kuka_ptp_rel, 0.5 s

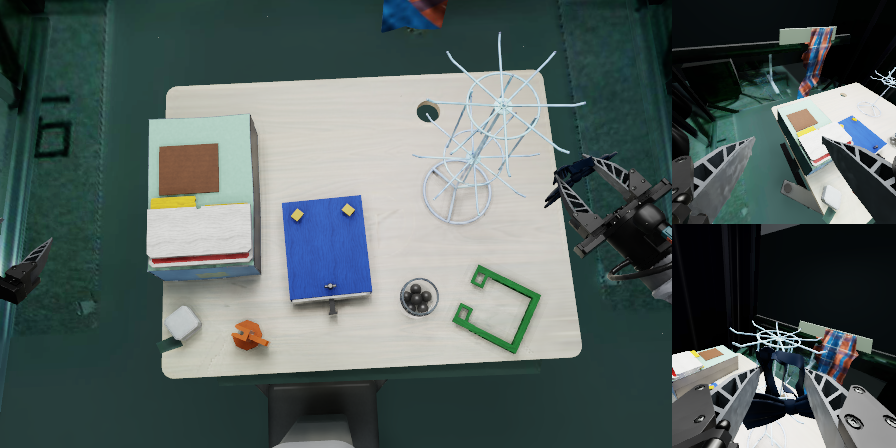R joints -62 10 11 -99 76 -47 22, 387 -368 411, 83 53 -16, 55 -83 14, 43. L joints 140 -43 -133 -113 -40 28 -38, 345 386 357, 72 -34 -60, -40 -91 4, 78. Camera 149 -38 1163, 23 -1 -97, -5 -100 0

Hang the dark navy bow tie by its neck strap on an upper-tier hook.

R: PTP_REL {A1 0.40, A2 -0.59, A3 0.72, A4 -0.35, A5 -0.66, A6 1.42, A7 -0.96}
R: GRIP(0.0)
